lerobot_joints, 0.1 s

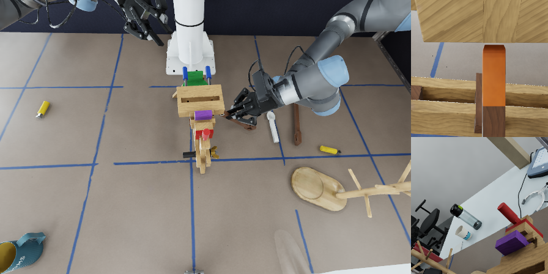R joints 15 -72 130 -48 59 79, 398 -62 415, 70 61 -37, 18 -66 -73, 36. L joints -46 -121 -79 -167 -137 -10, 494 132 193, -3 -74 -68, -99 -6 10, 15. Camera 807 5 703, -41 7 -91, 6 100 5
{"right_j1.pos": 15.3, "right_j2.pos": -71.7, "right_j3.pos": 129.8, "right_j4.pos": -48.1, "right_j5.pos": 59.1, "right_j6.pos": 78.8, "right_grip.pos": 41, "left_j1.pos": -46.3, "left_j2.pos": -120.6, "left_j3.pos": -78.5, "left_j4.pos": -167.2, "left_j5.pos": -136.8, "left_j6.pos": -10.3, "left_grip.pos": 17}

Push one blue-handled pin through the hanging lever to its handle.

{"right_j1.pos": 11.8, "right_j2.pos": -67.2, "right_j3.pos": 126.7, "right_j4.pos": -47.9, "right_j5.pos": 54.7, "right_j6.pos": 89.5, "right_grip.pos": 41, "left_j1.pos": -46.3, "left_j2.pos": -120.6, "left_j3.pos": -78.5, "left_j4.pos": -167.2, "left_j5.pos": -136.8, "left_j6.pos": -10.3, "left_grip.pos": 0}
